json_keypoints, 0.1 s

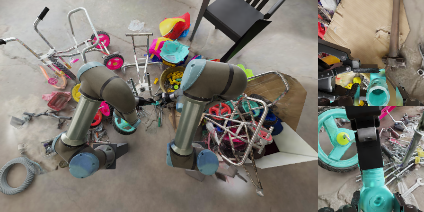R 411 -66 297, -8 69 -72, 99 2 -10, 42. L 405 -19 329, 8 -71 -70, -8 70 -71, 48. Camera 147 -62 1290, 23 -1 -97, -2 -100 1
{"right": {"points": [421.0, -149.5, 382.9, 380.1, -66.9, 300.0, 441.5, -65.9, 293.8]}, "left": {"points": [394.8, 66.0, 413.2, 402.1, 5.2, 304.5, 407.7, -42.5, 353.1]}}

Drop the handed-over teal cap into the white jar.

{"right": {"points": [421.0, -149.5, 382.9, 399.7, -66.6, 298.0, 421.7, -66.2, 295.8]}, "left": {"points": [394.7, 63.9, 409.6, 401.9, 3.5, 300.6, 407.7, -44.6, 349.3]}}
